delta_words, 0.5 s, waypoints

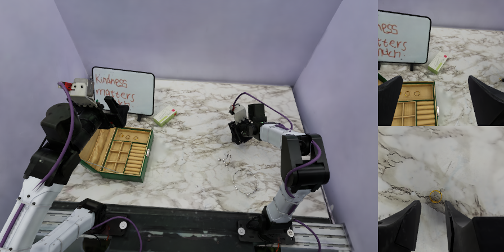R 243 861 543, -31 80 52, 84 -3 54, 34. L -219 536 442, 25 14 96, 95 -23 -22, 87. Camera 900, 2 82 57, 100 -3 0

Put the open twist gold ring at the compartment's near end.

R left 2 up 3 away 12 tipaway 3 ccw 1 tipleft 1 open 1 L right 0 tipaway 0
